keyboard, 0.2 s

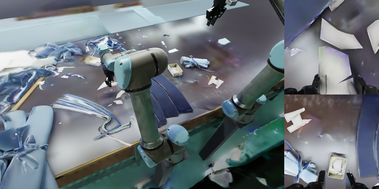R 439 361 956, -6 99 12, -90 0 -43, 32. L -247 785 840, 0 100 0, -16 0 -99, 51. Camera 888, 0 74 68, 100 0 0

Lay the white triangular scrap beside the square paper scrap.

L> d53 w12 q2 x40
